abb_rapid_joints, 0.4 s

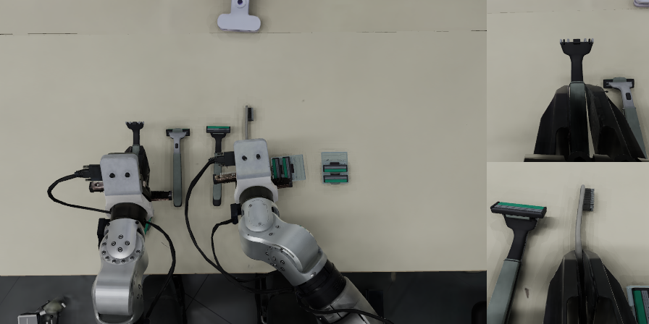R joints -27 -11 32 -9 45 43 -49, 338 -39 10, 80 9 -60, 11 -99 1, 5. L joints -11 -6 -4 -38 6 65 5, 326 133 66, 89 0 -45, 0 -100 -1, 12. Camera 159 -31 852, 19 0 -98, -2 -100 0
T_ROB_R: MoveAbsJ [-26.8,-11.1,31.5,-9.0,44.7,43.2,-48.6], vmax, fine, tool0;
T_ROB_R: g_MoveTo 5.2;
T_ROB_L: MoveAbsJ [-10.9,-6.0,-3.9,-38.1,6.3,65.1,4.7], vmax, fine, tool0;
T_ROB_L: g_MoveTo 12.3;

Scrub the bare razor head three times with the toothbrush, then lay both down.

T_ROB_R: MoveAbsJ [-26.7,-11.2,31.6,-9.9,44.4,43.3,-49.2], vmax, fine, tool0;
T_ROB_R: g_MoveTo 23.7;
T_ROB_L: MoveAbsJ [-12.4,-5.9,-3.1,-34.6,5.9,67.1,4.7], vmax, fine, tool0;
T_ROB_L: g_MoveTo 0.0;
